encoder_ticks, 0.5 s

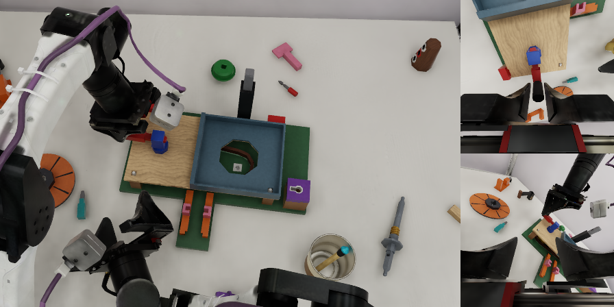R joints 78 130 68 65 55 -38, 254 166 103, 92 39 1, 31 -75 58, 90. L joints -14 127 120 -84 20 91, 409 176 107, -10 -32 -94, -97 26 2, 32. Camera -12 22 863, 44 -4 -90, -1 -100 4
2940,3531,2826,2784,2677,1612,90,1884,3493,3419,1090,2272,3078,32

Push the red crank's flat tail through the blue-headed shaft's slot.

2940,3531,2826,2784,2677,1612,91,1865,3492,3418,1098,2273,3059,0
